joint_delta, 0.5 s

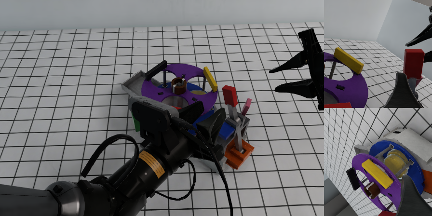R joints -5 100 -72 57 55 17, 421 -176 178, 43 63 -65, -62 -31 -72, 31. L joints -48 99 -35 -4 -57 -17, 323 -27 197, 73 -69 0, -64 -68 35, 40. Camera 17 48 581, 64 1 -77, -1 -100 -2

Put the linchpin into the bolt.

R492516481531503225499 L500500500500500500501
